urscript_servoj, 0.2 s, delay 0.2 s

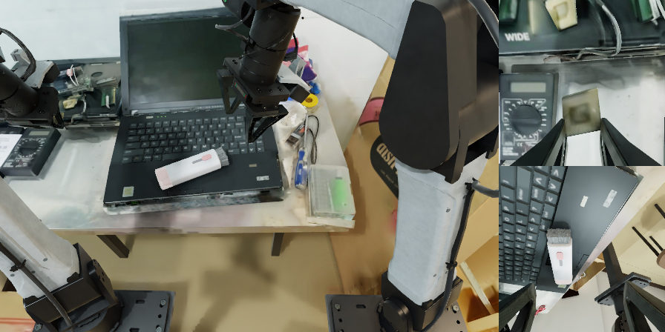R joints 32 113 105 -82 -20 93, 284 19 174, -18 28 -94, -87 -49 2, 74. L joints 31 106 75 -43 7 29, 352 418 87, 30 4 -95, 2 -100 -3, 30. Camera -85 -3 570, 57 1 -82, 2 -100 0
servoj([0.5650, 1.9749, 1.8333, -1.4346, -0.3415, 1.6261]) # right
rq_move(63) # right
servoj([0.5410, 1.8431, 1.3060, -0.7569, 0.1245, 0.5048]) # left
rq_move(177) # left

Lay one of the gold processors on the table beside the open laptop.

servoj([0.5603, 1.6633, 1.0782, -0.7158, 0.1417, 0.5215]) # left
rq_move(187) # left
